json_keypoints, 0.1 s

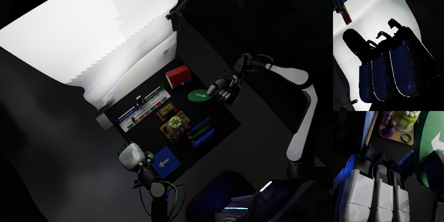R 412 -194 129, 68 70 -20, 57 -34 75, 6, tips 40 87 64, 43 55 69, 23 74 5, 38 72 -9, 49 71 -26. L 413 207 206, 21 -72 -67, 98 19 10, 24, tips 34 -98 74, 34 -46 75, 17 -76 7, 31 -76 -4, 42 -79 -24. Camera 215 248 1392, 21 -19 -96, -68 -74 0
{"right": {"points": [330.5, -278.5, 153.3, 404.7, -189.6, 119.3, 419.5, -198.4, 138.6], "thumb": [40.5, 87.2, 64.4], "index": [42.7, 55.4, 69.0], "middle": [23.1, 74.3, 4.5], "ring": [38.1, 71.8, -9.5], "little": [49.4, 70.5, -26.0]}, "left": {"points": [387.8, 292.8, 286.2, 434.5, 211.3, 208.3, 391.4, 202.7, 204.0], "thumb": [33.7, -97.8, 74.0], "index": [34.5, -46.4, 75.1], "middle": [17.2, -76.4, 7.4], "ring": [31.0, -75.6, -3.7], "little": [42.3, -79.5, -24.2]}}

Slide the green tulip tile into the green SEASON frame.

{"right": {"points": [328.7, -266.8, 167.1, 404.9, -179.8, 133.6, 417.1, -187.4, 147.6]}, "left": {"points": [400.1, 266.0, 299.1, 447.1, 180.2, 225.4, 398.8, 173.0, 219.3], "thumb": [33.7, -97.5, 73.9], "index": [34.5, -46.7, 75.0], "middle": [17.1, -76.4, 7.4], "little": [42.2, -79.5, -24.2]}}
